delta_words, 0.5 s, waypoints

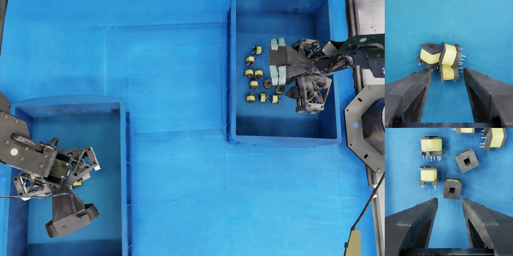R 249 760 257, -26 97 0, 0 0 100, 23. L -239 770 52, -11 99 -6, -90 -12 -42, 30. Camera 802, 4 98 21, 100 -4 0

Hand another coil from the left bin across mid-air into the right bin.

R left 6 up 5 away 3 cw 1 tipleft 1 open 1 L right 0 open 1
